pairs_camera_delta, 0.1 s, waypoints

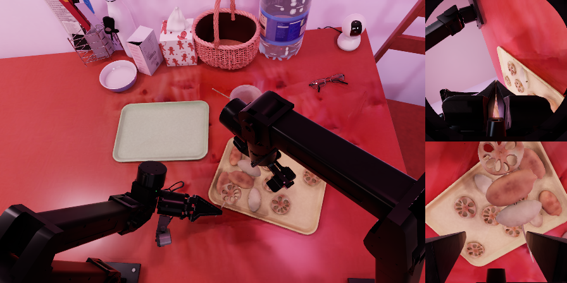R 121 65 680, 18 43 89, -55 -71 45, 78. L 12 170 687, 97 21 14, -17 17 97, 1. Camera 778, -9 -49 -87

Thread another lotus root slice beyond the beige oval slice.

R: position x=+49 y=+38 z=+14 rotation rx=+1.7 ry=+11.2 rz=+29.1 grip=+1 | L: position x=+0 y=+1 z=+0 rotation rx=+0.0 ry=+0.3 rz=-0.2 grip=-1
